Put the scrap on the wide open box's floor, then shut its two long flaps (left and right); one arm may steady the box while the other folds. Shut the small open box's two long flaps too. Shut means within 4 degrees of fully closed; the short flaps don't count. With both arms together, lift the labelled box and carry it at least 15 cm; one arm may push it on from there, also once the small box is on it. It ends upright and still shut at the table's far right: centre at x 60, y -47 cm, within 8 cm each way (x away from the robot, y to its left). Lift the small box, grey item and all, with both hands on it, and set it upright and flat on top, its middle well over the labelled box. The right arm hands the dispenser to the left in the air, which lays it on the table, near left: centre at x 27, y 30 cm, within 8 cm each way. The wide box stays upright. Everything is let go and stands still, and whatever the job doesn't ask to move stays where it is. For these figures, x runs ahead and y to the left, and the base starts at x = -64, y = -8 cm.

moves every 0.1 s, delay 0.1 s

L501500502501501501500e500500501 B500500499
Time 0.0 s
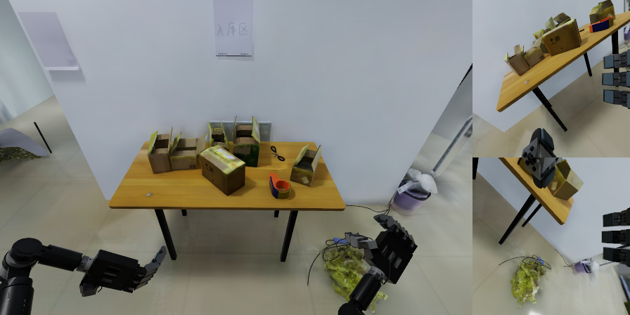C537 R621688375480576562402489481114e617649267 L403698358472533590596504529114e387648268 E500537

L506494510505505503500e500499505
L508491517508509507500e497498508
R498501500 L512487523512514512500e495497512
R498501500 L514483529516518516500e494496515
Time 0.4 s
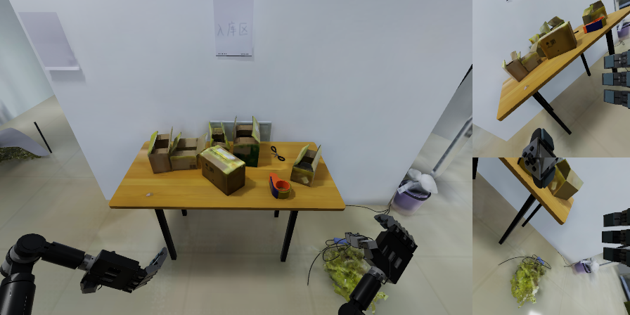C537 R621688375480576562402489481114e617649267 L404697361478525594597510520114e385648270 E500537

L516480533519522518500e492495518
L519475535521526521500e489493520
L522472535523529524500e487491522
L524469534525533527500e486489523
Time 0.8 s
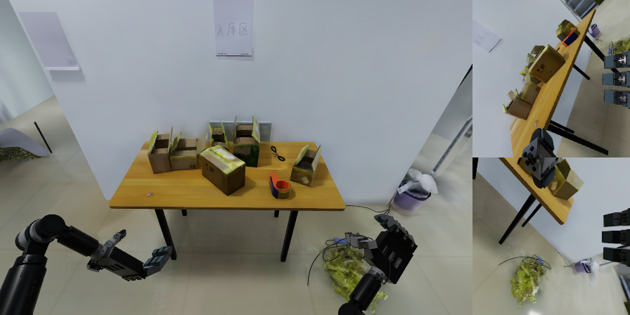C537 R621688375480576562402489481114e617649267 L410690374510497599592538492114e381645277 E500537

L525467531526535529500e484487523
L526465526527537531500e482486523
L526466520527539533500e481484522
L524469515526540535500e480482522
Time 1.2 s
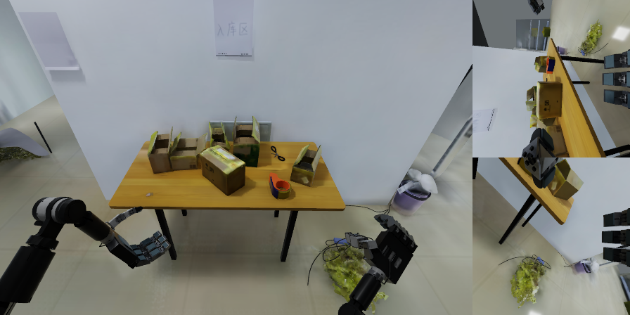C537 R621688375480576562402489481114e617649267 L419677385566481573554579472114e373640286 E500537

L521472509525541537500e479479522
L516475504523540538500e478478520
L511478500522538539500e478477518
L505480498521536539500e478476516
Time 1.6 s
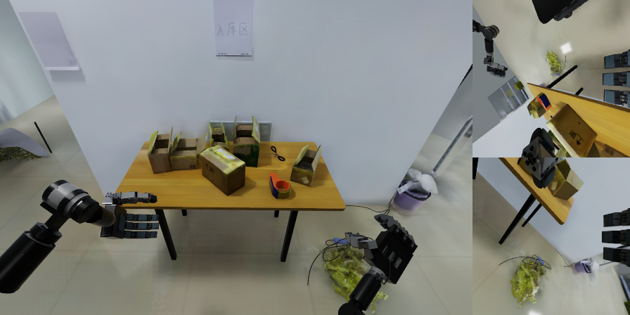C537 R621688375480576562402489481114e617649267 L426668387597515519487599489114e364631293 E500537

L499483496519534538500e478475513
L494484495517532538500e479475511
L491485494515528536500e480476509
L490484495514525533500e482477507
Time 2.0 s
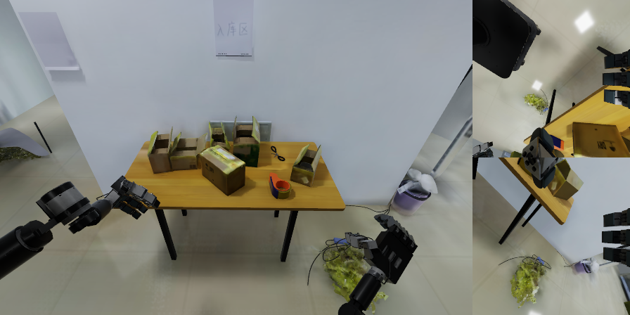C537 R621688375480576562402489481114e617649267 L423662385573567484439573531114e354621298 E500537

L488485495513522531500e483479505
L489485495511518527500e486481503
L491486496509515522500e488484502
L493488497508512518500e490487501
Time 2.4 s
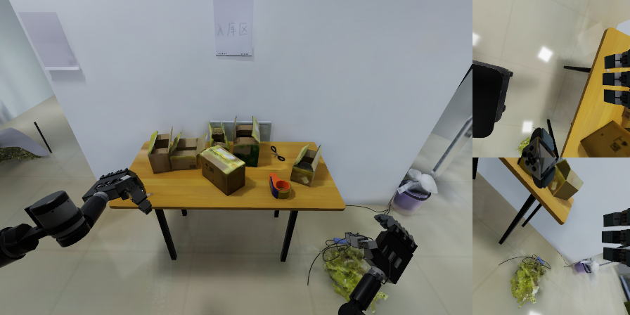C537 R621688375480576562402489481114e617649267 L417657383531593481428536560114e348613300 E500537

L495491497506509513500e493490501
L499494498503505507500e496494501
L502497499501502502500e500498501
L504498499
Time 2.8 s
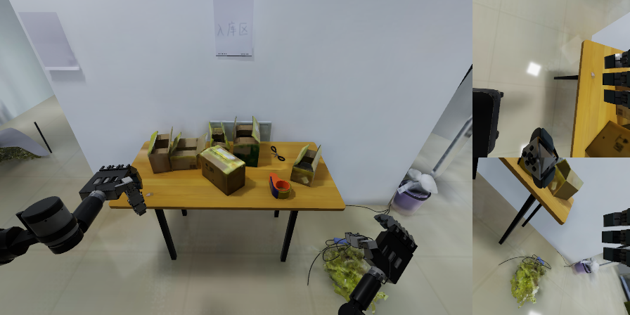C537 R621688375480576562402489481114e617649267 L414654382513598485430519569114e345609300 E500537

L504499499
L504499499
L505499499
L503500499
hold
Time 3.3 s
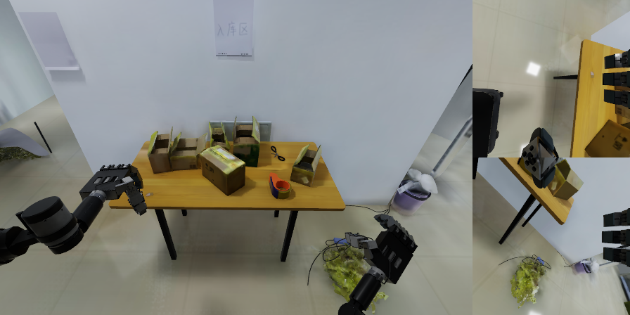C537 R621688375480576562402489481114e617649267 L415654382513598486430519569114e345609300 E500537

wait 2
R499500501e500500500
R497501503499499501500e500500500
R494503506498498502500e499500500
R490503509497497504500e498500501
R487504512497496505500e497500501
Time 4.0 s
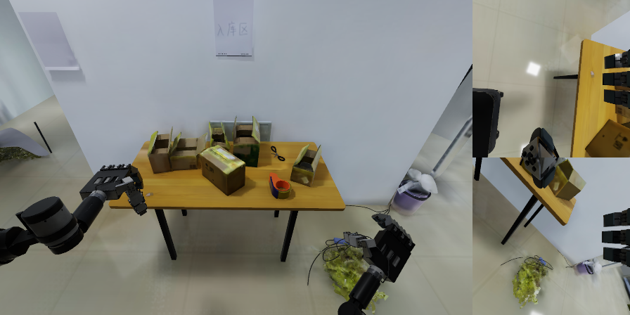C537 R619689377477577560403487479114e616649267 L415654382513598485431519569114e345609300 E500537

R484504515497495505500e496500502
R481503517496495505500e495500503
R477500519495493506500e495500502
R475498522495492507500e496500502
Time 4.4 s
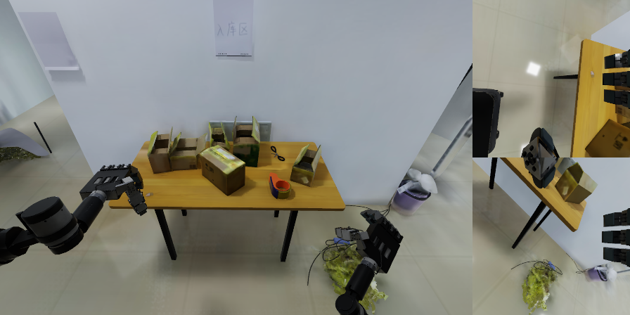C537 R612691383467578553406479473114e615649267 L415654382513598485431519569114e345609300 E500537

R473496522496491507500e495500503
R472493523496490506500e494499503
R471489523496489505500e494499504
R471486523497489505500e494499504
